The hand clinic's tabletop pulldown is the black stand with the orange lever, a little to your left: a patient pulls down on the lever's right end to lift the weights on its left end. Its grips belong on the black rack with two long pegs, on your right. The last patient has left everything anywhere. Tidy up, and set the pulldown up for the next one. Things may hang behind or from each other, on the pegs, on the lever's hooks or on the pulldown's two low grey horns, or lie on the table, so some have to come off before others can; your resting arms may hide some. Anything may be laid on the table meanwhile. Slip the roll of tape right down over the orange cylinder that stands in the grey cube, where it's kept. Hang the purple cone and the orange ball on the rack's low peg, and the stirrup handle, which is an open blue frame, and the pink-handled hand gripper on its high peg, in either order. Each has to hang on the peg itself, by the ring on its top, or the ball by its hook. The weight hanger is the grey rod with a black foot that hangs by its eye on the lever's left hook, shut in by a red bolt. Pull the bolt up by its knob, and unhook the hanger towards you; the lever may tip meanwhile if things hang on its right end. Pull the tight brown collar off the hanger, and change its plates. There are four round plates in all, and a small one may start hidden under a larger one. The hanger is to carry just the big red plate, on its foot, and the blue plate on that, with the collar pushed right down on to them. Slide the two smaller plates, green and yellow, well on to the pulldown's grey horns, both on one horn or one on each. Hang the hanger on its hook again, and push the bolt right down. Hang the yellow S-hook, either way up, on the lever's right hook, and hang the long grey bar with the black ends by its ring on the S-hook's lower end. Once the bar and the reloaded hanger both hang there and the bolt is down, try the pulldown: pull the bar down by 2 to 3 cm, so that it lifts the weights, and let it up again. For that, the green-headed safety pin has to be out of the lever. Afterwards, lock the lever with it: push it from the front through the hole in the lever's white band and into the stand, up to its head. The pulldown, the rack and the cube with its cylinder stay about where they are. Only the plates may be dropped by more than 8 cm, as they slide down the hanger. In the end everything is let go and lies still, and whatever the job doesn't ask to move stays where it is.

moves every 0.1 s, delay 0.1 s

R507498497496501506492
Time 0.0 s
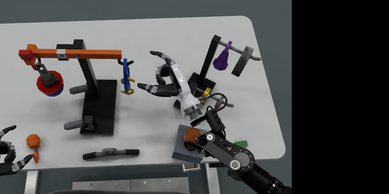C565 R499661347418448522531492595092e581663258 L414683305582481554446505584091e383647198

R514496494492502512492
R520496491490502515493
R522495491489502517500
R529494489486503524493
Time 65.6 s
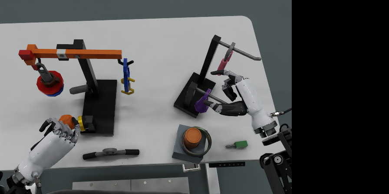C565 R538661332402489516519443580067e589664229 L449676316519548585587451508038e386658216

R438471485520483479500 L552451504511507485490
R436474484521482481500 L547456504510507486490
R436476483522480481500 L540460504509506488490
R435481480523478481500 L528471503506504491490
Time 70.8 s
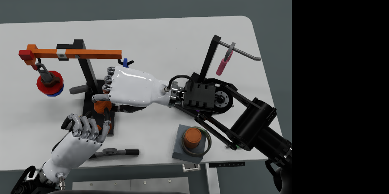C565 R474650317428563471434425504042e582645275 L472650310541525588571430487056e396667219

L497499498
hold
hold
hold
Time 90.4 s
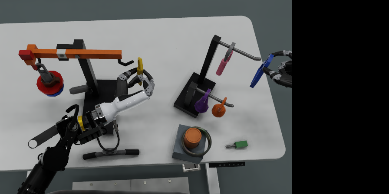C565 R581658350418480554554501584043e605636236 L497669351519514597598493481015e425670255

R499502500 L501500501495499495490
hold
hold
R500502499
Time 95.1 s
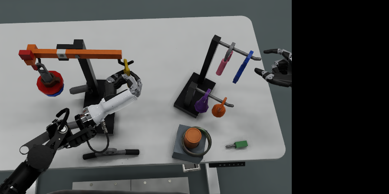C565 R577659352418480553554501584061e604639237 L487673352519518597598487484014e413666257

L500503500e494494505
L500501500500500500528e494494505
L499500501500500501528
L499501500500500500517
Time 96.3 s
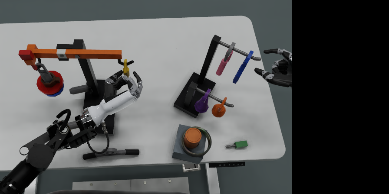C565 R577659352418480553554501584061e604639237 L487674352518518597598488484031e412665258

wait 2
L499503489
L498507478
L481504473
L465496473
L446485479500498501507
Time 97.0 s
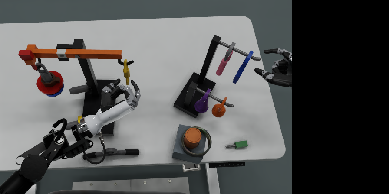C565 R577659352418480553554501584061e604639237 L483673344519517597598487483031e406665251

L437480482500498502507
L432476488500497504508
L432476491500496506506
L433475494501494508508
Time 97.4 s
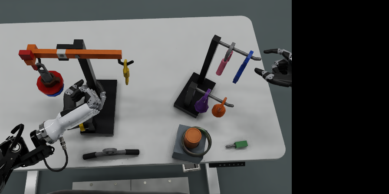C565 R577659352418480553554501584061e604639237 L459663338516517597598488486036e389659241

L433475495502493509507
L440477501502493507508
L447479506502494505506
L463485510502496502500
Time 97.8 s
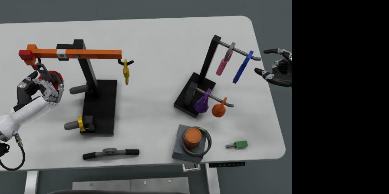C565 R577659352418480553554501584061e604639237 L434652339506514599600496495043e378647234

L476491511502498500500
L490495507
L496498503
hold
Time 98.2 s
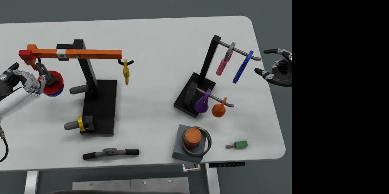C565 R577659352418480553554501584061e604639237 L426649342503513599600497497043e376644235

hold
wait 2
L500496508
L499493515
L500492516
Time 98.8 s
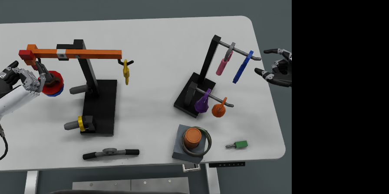C565 R577659352418480553554501584061e604639237 L425648345503513599600497498043e377644237

L501493514
L501496508500500500460
L501498503500500500460e498495503
L500501500499500500477e498495501
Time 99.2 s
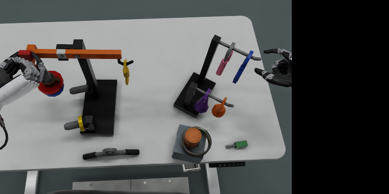C565 R577659352418480553554501584061e604639237 L426646349503512599600497498027e378644241

L500501500500500500478
L500501500500500500478
hold
L500495500
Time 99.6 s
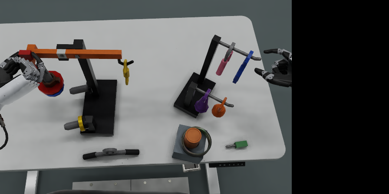C565 R577659352418480553554501584061e604639237 L426646349503512599600497497027e377643241

L500489500
L500484500
L500483500
L500486500e494487501
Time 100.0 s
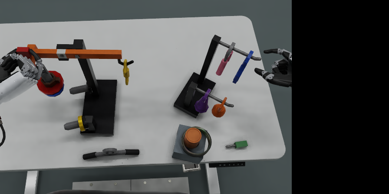C565 R577659352418480553554501584061e604639237 L426642349503513599600497498027e376641241

L500488500e495488501
L500491500501500500528
L500496500500500500528
L500498500500500500518
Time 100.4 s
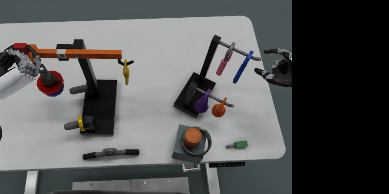C565 R577659352418480553554501584061e604639237 L426638349503513599600497497034e375638241

L500499500500500500506
hold
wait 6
L499503491
L500507483
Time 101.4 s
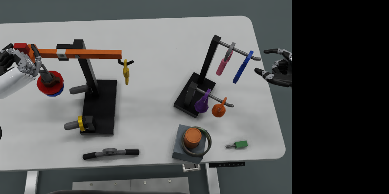C565 R577659352418480553554501584061e604639237 L426638348503513599600496497044e375638240

L499521478498496500495
L499531477496492500495
L500549484491486499500
L501561492488481498500
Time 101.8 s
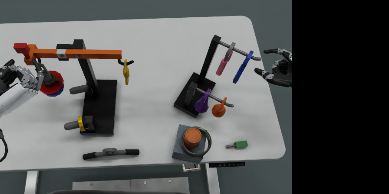C565 R577659352418480553554501584061e604639237 L425648341491516598600497509044e375642232

L507564502487479496500e525546491
L510561510488479495500e535553500
L512550515490482493500
L511541517491485494500
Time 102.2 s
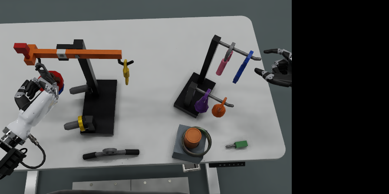C565 R577659352418480553554501584061e604639237 L427673343465534587592497538044e383655230

L508524515495490496500
L508516510497494497500
L503508505498497499500
L502503501
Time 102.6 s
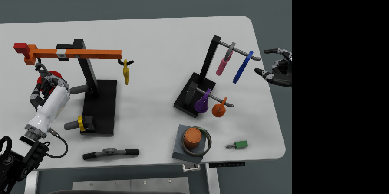C565 R577659352418480553554501584061e604639237 L429680348457540581588496548044e390662234

hold
hold
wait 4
L496500507
L492499515501499499500
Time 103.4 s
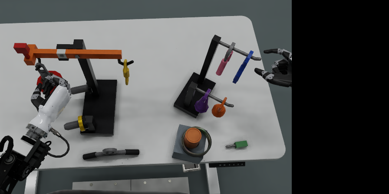C565 R577659352418480553554501584061e604639237 L428680348457540581588497548044e391662235

L491497517
L494496514
L497497508500500500460
L499498503500500500460
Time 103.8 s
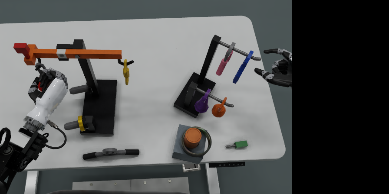C565 R577659352418480553554501584061e604639237 L426680353457540581587496549034e391662238

L500500501500500500480
L500500501500500500480
L500500501500500500480
L500492497
L500484493
L500484488
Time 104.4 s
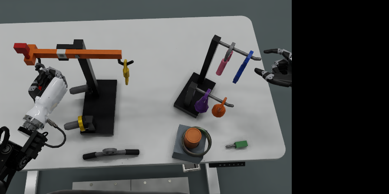C565 R577659352418480553554501584061e604639237 L426677352457541580587496549025e391662237

L499490487e499502486
L499496488e500503487
L501497490
L501497492
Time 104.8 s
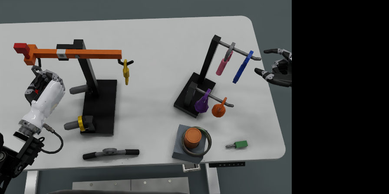C565 R577659352418480553554501584061e604639237 L426675348457541580587496549025e390661233

L499497494
L499497495
L499497495
L499496495
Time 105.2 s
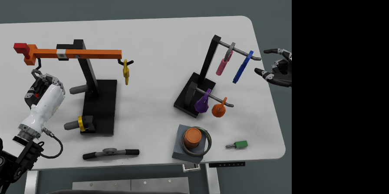C565 R577659352418480553554501584061e604639237 L426675345457541580587496549024e389661231

L499496495
L498496497
L498497499
L499496500
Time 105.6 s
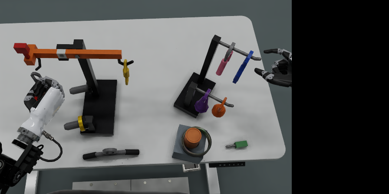C565 R577659352418480553554501584061e604639237 L425676344457541580587497549024e388661229

L500496501
L500496501
L499496501
L499496501
L500496501
L500496501
L499496501
L499496501
L500496501
L500496501
L512495493501502500490
L524494486501504500490
L533495483501506499490
L533496485501506499490
